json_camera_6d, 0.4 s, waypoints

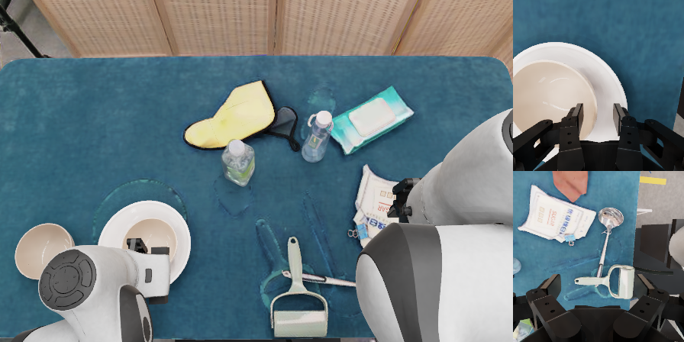R 211 109 567, 1 39 92, 2 92 -39, 85. L -226 209 774, 0 24 97, 3 97 -24, 36. Camera 874, 0 -36 -93
{"right": {"position": [0.211, 0.109, 0.567], "rotation": [1.000, -0.020, -0.006, 0.016, 0.919, -0.395], "gripper": 0.085}, "left": {"position": [-0.226, 0.209, 0.774], "rotation": [1.000, -0.026, 0.010, 0.027, 0.970, -0.242], "gripper": 0.036}}

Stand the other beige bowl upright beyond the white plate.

{"right": {"position": [0.211, 0.109, 0.567], "rotation": [1.000, -0.020, -0.006, 0.016, 0.919, -0.395], "gripper": 0.085}, "left": {"position": [-0.222, 0.206, 0.777], "rotation": [1.000, -0.028, 0.013, 0.030, 0.973, -0.231], "gripper": 0.000}}
